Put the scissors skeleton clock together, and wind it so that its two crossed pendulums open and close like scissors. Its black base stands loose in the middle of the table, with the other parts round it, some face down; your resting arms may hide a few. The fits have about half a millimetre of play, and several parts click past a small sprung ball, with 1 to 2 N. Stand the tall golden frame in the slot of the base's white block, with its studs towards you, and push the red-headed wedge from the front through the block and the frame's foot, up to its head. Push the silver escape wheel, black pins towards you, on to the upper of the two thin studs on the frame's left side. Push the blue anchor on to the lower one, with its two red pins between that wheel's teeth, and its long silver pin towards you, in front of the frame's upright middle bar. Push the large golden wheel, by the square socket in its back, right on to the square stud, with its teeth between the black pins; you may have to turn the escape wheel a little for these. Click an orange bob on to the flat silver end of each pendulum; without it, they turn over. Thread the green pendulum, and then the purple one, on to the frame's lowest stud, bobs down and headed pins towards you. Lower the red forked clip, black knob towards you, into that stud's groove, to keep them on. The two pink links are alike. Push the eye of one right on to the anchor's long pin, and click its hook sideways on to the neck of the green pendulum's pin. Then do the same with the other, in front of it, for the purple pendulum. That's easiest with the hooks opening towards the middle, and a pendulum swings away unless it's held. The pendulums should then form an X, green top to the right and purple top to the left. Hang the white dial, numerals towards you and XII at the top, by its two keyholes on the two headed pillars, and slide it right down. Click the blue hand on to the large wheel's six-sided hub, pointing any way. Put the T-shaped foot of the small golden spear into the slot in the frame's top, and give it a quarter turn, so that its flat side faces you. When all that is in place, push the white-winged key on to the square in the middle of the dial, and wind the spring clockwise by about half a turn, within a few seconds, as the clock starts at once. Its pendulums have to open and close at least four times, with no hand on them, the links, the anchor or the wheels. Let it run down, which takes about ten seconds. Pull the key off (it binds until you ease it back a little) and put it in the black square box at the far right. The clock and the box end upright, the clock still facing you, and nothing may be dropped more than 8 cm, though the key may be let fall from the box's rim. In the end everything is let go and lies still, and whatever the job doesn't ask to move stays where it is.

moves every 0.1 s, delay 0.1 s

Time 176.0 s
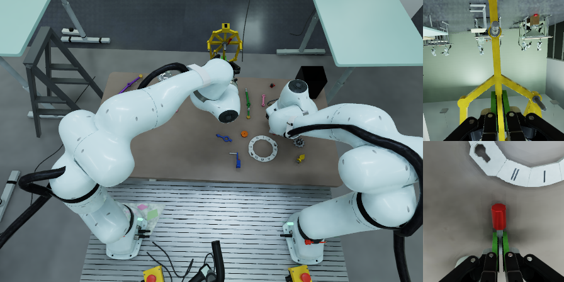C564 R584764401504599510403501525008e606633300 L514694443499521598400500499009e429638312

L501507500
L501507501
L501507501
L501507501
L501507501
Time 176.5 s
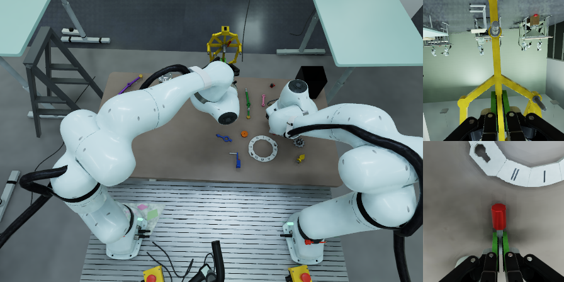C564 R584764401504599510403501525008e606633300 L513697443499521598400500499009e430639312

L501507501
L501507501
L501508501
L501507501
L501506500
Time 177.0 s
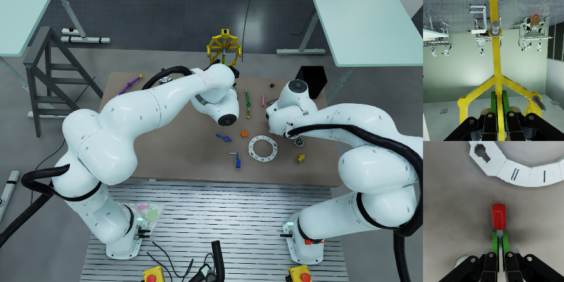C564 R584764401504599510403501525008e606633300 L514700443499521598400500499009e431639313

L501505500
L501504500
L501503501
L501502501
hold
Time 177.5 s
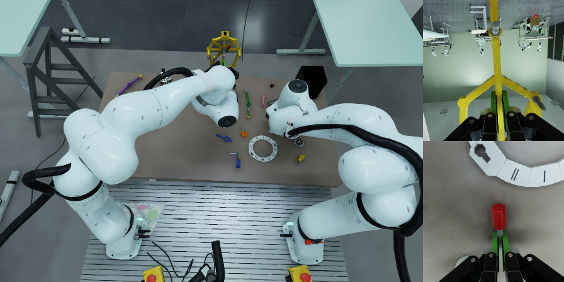C564 R584764401504599510403501525008e606633300 L514702444499521598400500499009e431640313

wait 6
L500501500500500500514
L500500499500500500509
L500499493500500500509
L500498487
R500494500 L499496474
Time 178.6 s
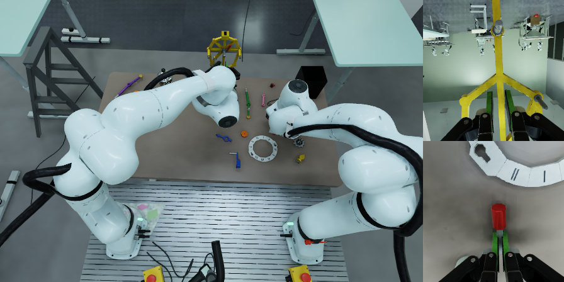C564 R584764401504599510403501525008e606632299 L514701442499521598400500499018e430639311

R500488500 L499494466
R499474500 L502496452495500490500
R498465498499501501492 L506498444491500480500
R488457496496508505492 L509500442489502474500
R480453495493514509492 L510502447489501472500
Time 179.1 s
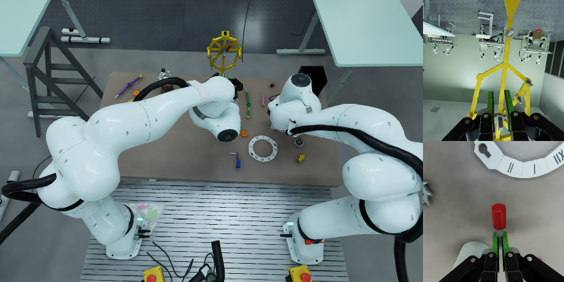C564 R583752401502600508405499530008e607631294 L518698418507530595403525499018e422634301

R470449495490519512492 L511507451488501472511
R467448493489522513492 L511504452488501473511
R463453493489523514492 L511504451488502473509
R462457493489523515492 L510504451489502473500
R457461492489523515492 L509504457491501479500
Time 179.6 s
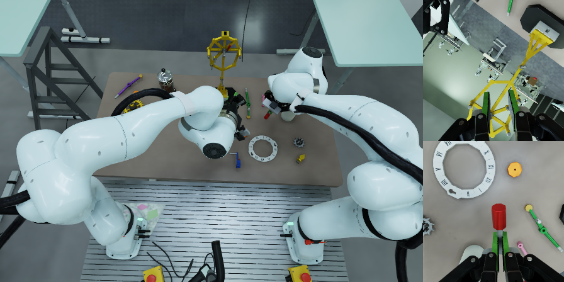C564 R566728400478597495426487566008e607631290 L525700393529542586428569490029e412631290

R453464491488523514492 L508503462494500484500
R451471491490519512492 L507504475496500489500
R454478492492516511492 L506505484497501493500
R466487494495511507492 L504507500498500497500
R474491495497507504492 L505508509
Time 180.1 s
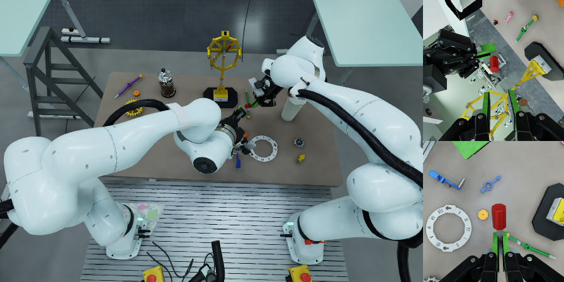C564 R544716397457590491455487588008e607631290 L529701381537543583442580485029e408631286

R487494497499503502492 L504507509
R494496499 L502503503
R500497499 L499499498
R499497498 L498500498
R498497498 L498502498
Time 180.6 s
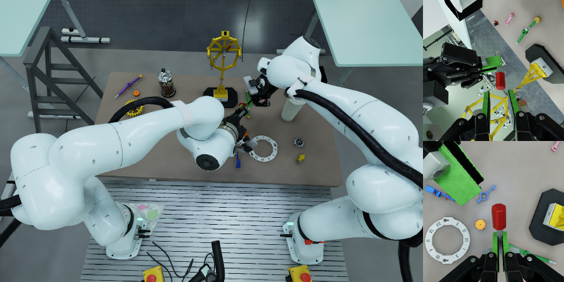C564 R541715397455589492458487590008e607631289 L530703384537543583442580484029e410631288

R498497498 L498500499
R499497498
R500498498
hold
hold
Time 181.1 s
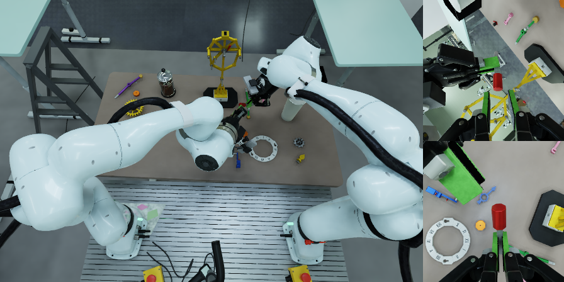C564 R541714396455589491458487590008e607631289 L530703384537543583442580484029e411631288

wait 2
L503504506500500501500
L506507513499500502500
L509510519
L509510519
L506507514
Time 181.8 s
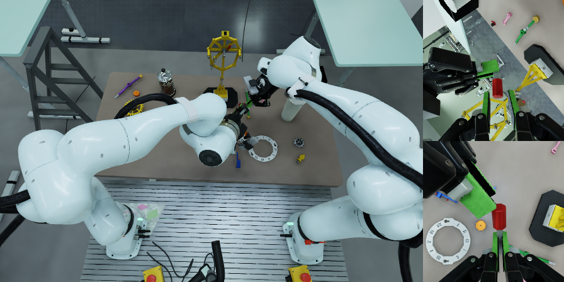C564 R541714396455589491458487590008e607631289 L532706390536544582440578483029e414631292

L505504509
L504502505
L502502504
L501502502500500501470
L501501502500500500470
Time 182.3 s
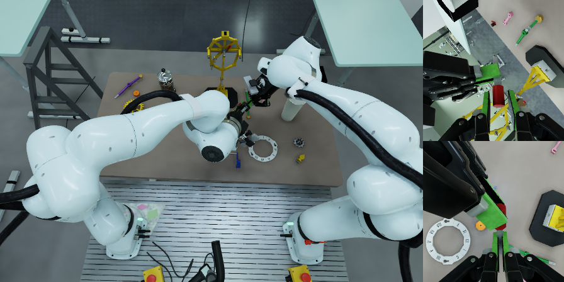C564 R541714396455589491458487590008e607631289 L533708392536544582440578484027e417632294

L502500501500500500472
L501501501499500500482
L501501501500500500483
L501501501500500500483
hold
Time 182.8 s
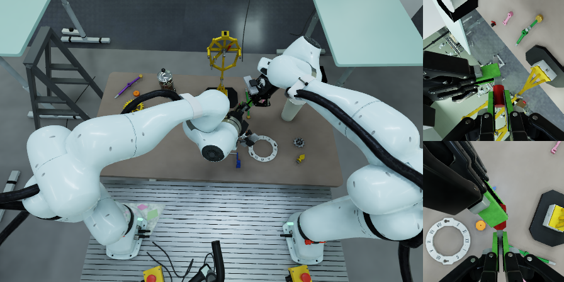C564 R541715396455589492458487590008e607631289 L534708392536544582440578484017e417632295

hold
hold
hold
R499500500500500500514
R500500500500500500510
R503494501500500500509
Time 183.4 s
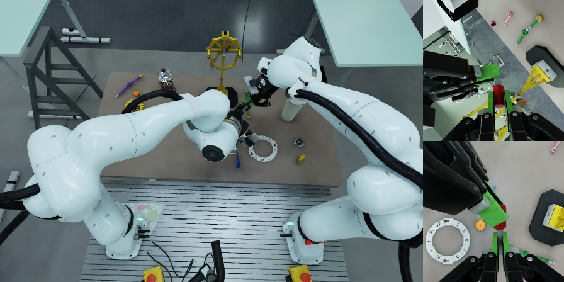C564 R540714396455589492458487590017e607631289 L534708393535544582440578484017e417632295

R509488503
R515482502 L499498499
R518482500500501498500
R528491496500503494500 L496505501499497496490
R535499492501504491500 L494512504498494491490
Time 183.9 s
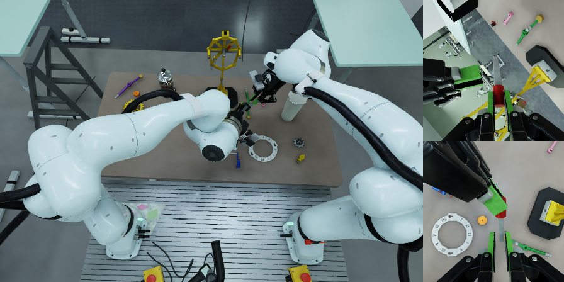C564 R548707396457590493459488590017e609631284 L533708393535544582442580482017e418632295

R549511485502506486500 L492520507497489485490
R558517481503508482500 L492523509496486480490
R562527480503510478520 L492524509496484477490
R559533481504511476520 L492523508496483475490
R555542483504511475516 L492522508496482475490
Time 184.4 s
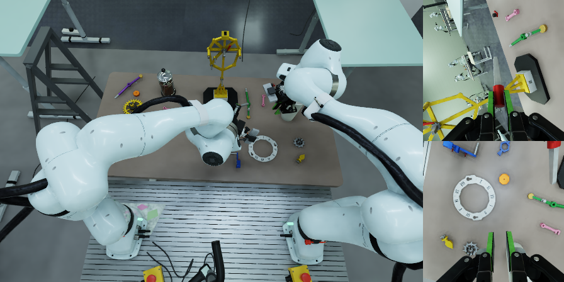C564 R576716386488599499471497596031e611631272 L529719397528540587482592464017e422633298

R552545484504512476507 L492521508495483475490
R550548485504511477500 L493521507495483475490
R548550487504510478500 L492520507495483475490
R541545488503507482500 L493520507495482475490
R534538491502505487500 L494520507495482475490
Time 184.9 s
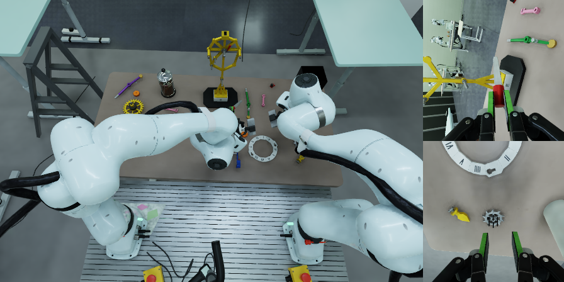C564 R600740377528596502489501599038e607632267 L524730401518538591537583458017e427635303

R523529498502503493500 L494520508495482475490
R514525501501501497500 L493521507495482475490
R505513502 L493521507495483475490
R502504502 L493521507494483475490
R500499502 L492523508494482475490
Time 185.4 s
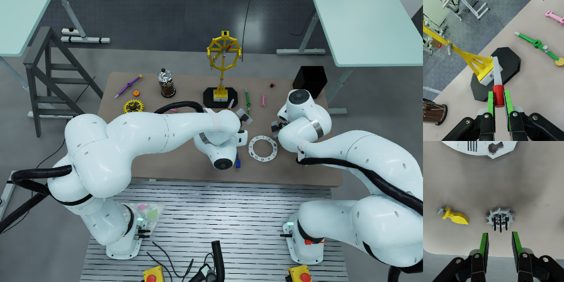C564 R606750376533594502492500600038e606631271 L520740405507543590582550470017e432638307

L492522509494482476490
L492524509495483476490
L491526509495483476490
L493525512495486480490
L496522514496489484490
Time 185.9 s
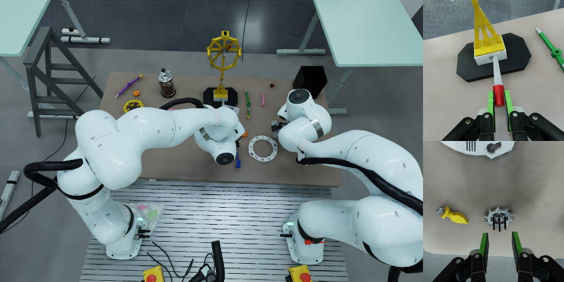C564 R606750376534594502491501600038e605631271 L515752410499550586600508496017e436642313

L499517514498494492490
L499514513
L502507507
L501502503
hold
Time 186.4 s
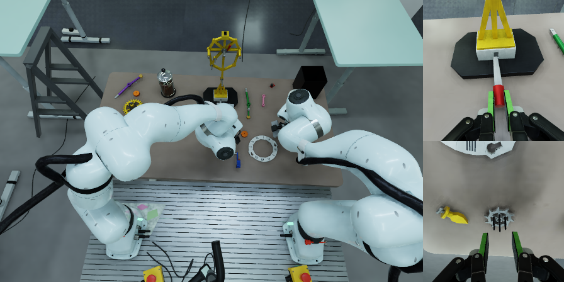C564 R607750376534594502491501600038e605631271 L515757415498552585600501502017e439645318

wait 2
L500500501499501499490
L500499503499502499490
L499499506
L499500507
L501501506
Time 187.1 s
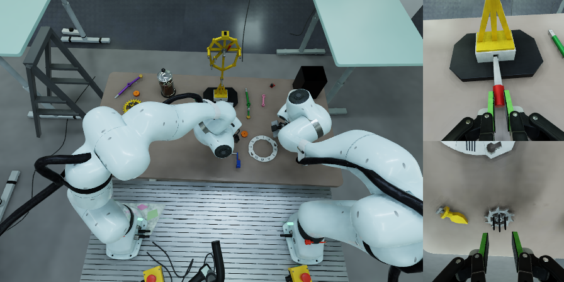C564 R607750376534594502491501600038e605631271 L514757416500553585600500500017e438645318

L501501507
L500502508
L500501508
L500502508
L500501511
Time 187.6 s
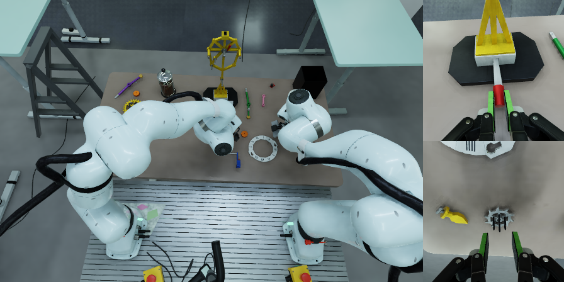C564 R607750376534594502491501600038e605631271 L515757418500553585600500500017e438645319

L500501513
L499500514
L499500513
L499499513
L499499513
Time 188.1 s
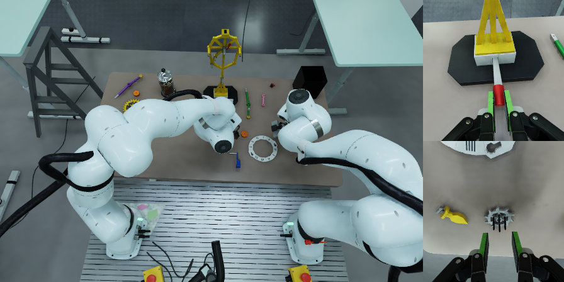C564 R607750376534594502491501600038e605631271 L515757421501553585600500500017e439646320

L500500500
L500500500
hold
hold
hold
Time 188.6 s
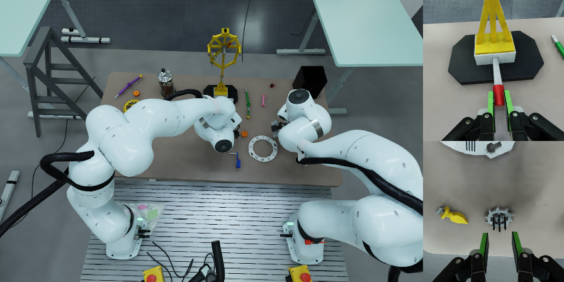C564 R607750376534594502491501600038e605631271 L515757422500553585600500500017e439646321

hold
L500500498499500500490
L500499495
L500499492
L500498490
L500499493
L500499497
hold
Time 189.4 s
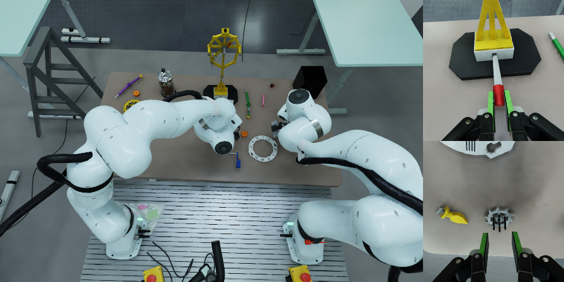C564 R607750376534594502491501600038e605631271 L515757419500553585600500499017e438645320

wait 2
L500501501497500500490
L500501504496501500490
L500500507497501500490
L499500508
L501502505
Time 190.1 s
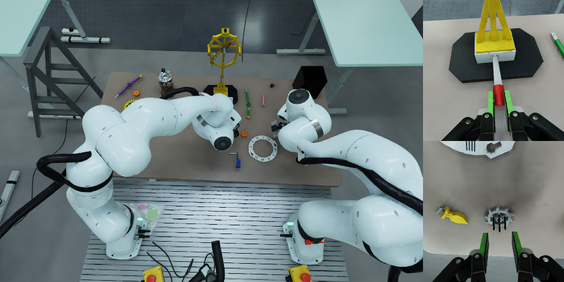C564 R607750376534594502491501600038e605631271 L515756421501556583600500499017e438645320

L501502506
L500501508
L500501507
L500500510
L500500512
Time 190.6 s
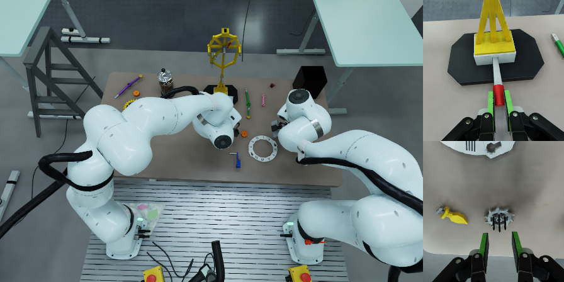C564 R607750376534594502491501600038e605631271 L515757423501557582600500499017e438646321

L500500513
L499500513
L499499513
L499499513
L500500500
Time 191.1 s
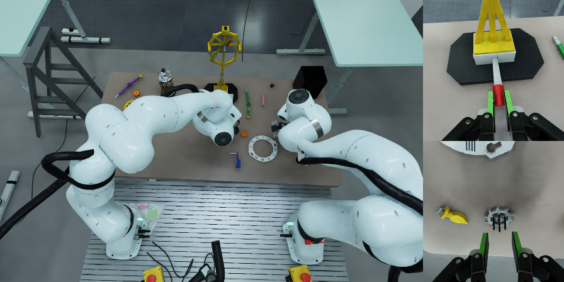C564 R607750376534594502491501600038e605631271 L515757426501557582600500499017e439647323

L500500500
hold
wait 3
L500500497
L500500494
L500499492
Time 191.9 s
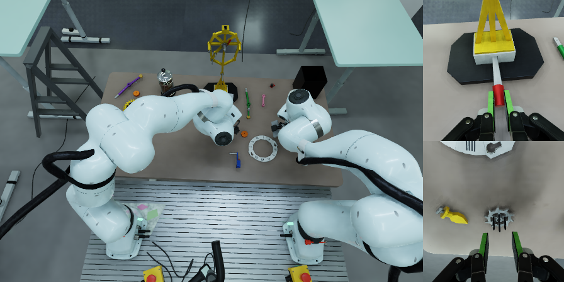C564 R607750376534594502491501600038e605631271 L515757425501557582600500499017e439647323

L501498491
L500499494
L500500496
hold
hold
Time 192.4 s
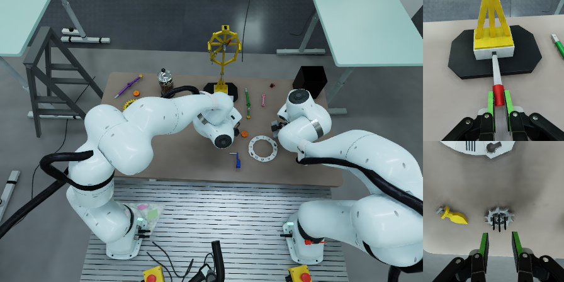C564 R607750376534594502491501600038e605631271 L515757423501556583600500499017e438646322

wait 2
L500500501499500499490
L500500504497500498490
L500500507497500498490
L499500509
L501502506
L501502506
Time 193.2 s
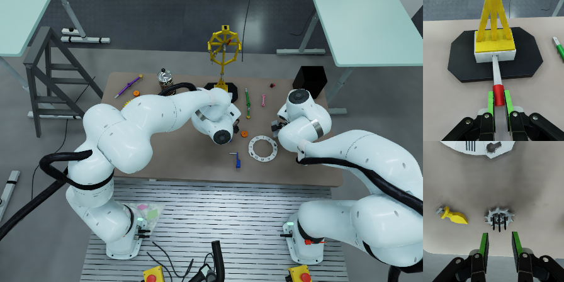C564 R607750376534594502491501600038e605631271 L515757425502559581600498499017e438647323

L500501508
L500501508
L500501509
L499501512
L499500513
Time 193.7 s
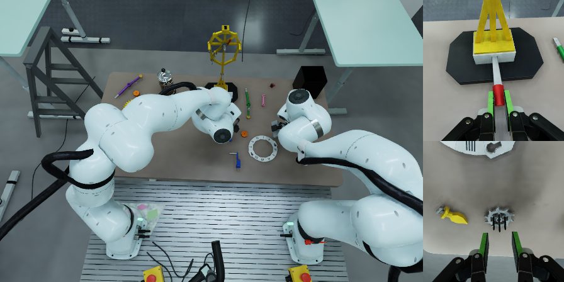C564 R607750376534594502491501600038e605631271 L516757427502559581600498499017e438647324

L499500514
L499499514
L498499513
L498499513
L498499513
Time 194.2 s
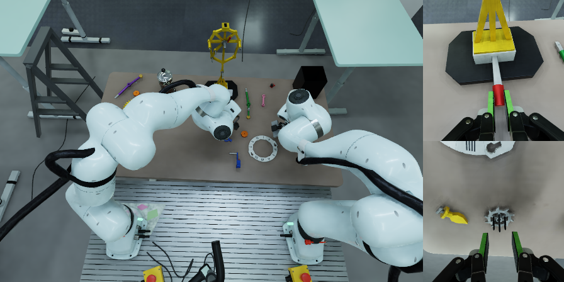C564 R607750376534594502491501600038e605631271 L516757430502559581600498499017e439649325

L500500500
L500500500
hold
hold
hold
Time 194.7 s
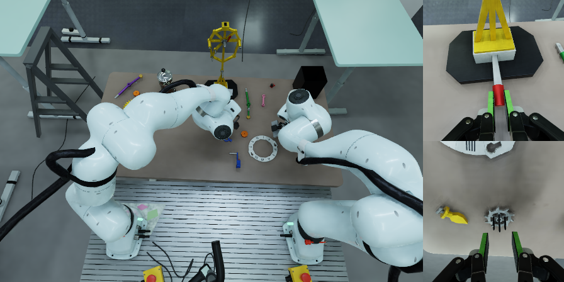C564 R607750376534594502491501600038e605631271 L516757431502559581600498499017e439649325

hold
L501500498
L501500495500499499490
L502499492
L501499491500498499490
L501499494
L500500497
hold
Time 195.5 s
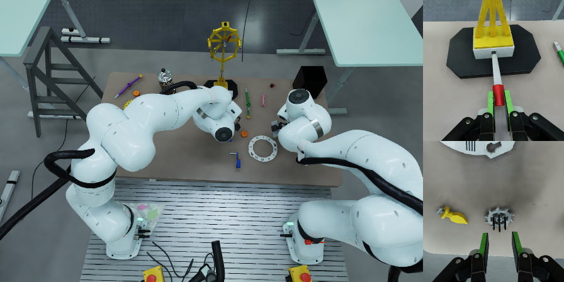C564 R607750376534594502491501600038e605631271 L516757428501559581600496501017e439648324

hold
hold
R489497504500499503484 L500496491499500500490
R479495507500498505484 L500492483497501499490
R461491513500496511488 L495484479491502495490
R453490515500494515500 L488479482485502492490
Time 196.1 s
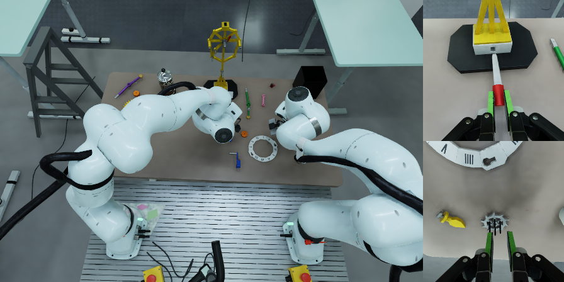C564 R598748379527596504488499599021e606631272 L516754422504563578600493500017e435645321

R443487518500492521500 L483477486479503490490
R441487518500491523500 L484478485477503489490
R438486520500490526500 L489484485480503490490
R438485520500489528500 L490486486482503492490
R439485520500489529500 L493488489486503494490
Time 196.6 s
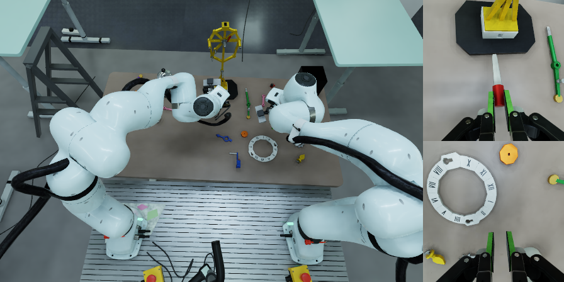C564 R568740390484599506473490596021e608631279 L509744417519583552597477501017e424638314

R465492512500494517500 L496493492490502496490
R463492513500494517500 L496492493490502495490
R451488515501491522500 L494490492487502493490
R435482523501489530500 L491485490483502491490
R439486523500489527500 L488479485479503489490
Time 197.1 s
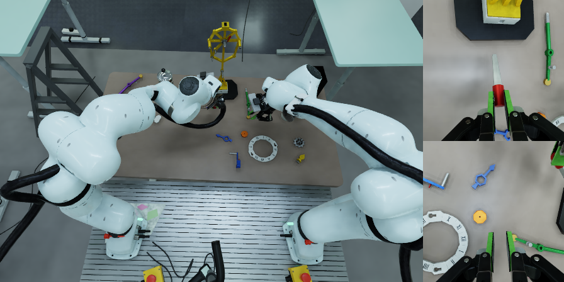C564 R542734398446584502465476591021e607631291 L505739413529590532594467506017e419635310

R439483521500490526500 L489474483475505487490
R443483519500492521500 L486472484476505487490
R449486518501493518500 L485473486478504488490
R460491514501495512500 L489480488484502491490
R469495510500497509500 L492482490489502493490
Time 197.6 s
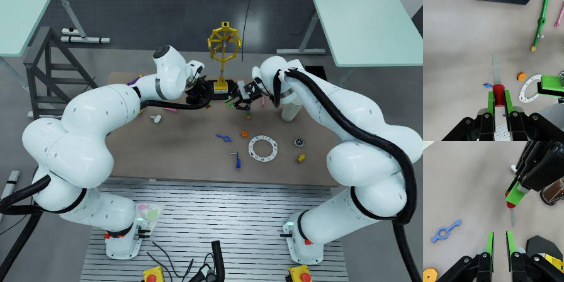C564 R515727408420559493464461585021e599635307 L498726405548588493587454516017e416634306

R478502504500499504500 L496491495495501497490
R481507500 L499497498
R490507500
R497502501
R502498502
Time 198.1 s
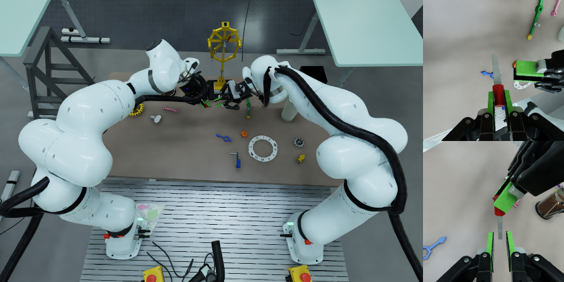C564 R507729409418557492464460584021e596638312 L497724403550586489586452518017e415634306

hold
hold
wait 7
R495504499
R489508499499501500500
R484512499
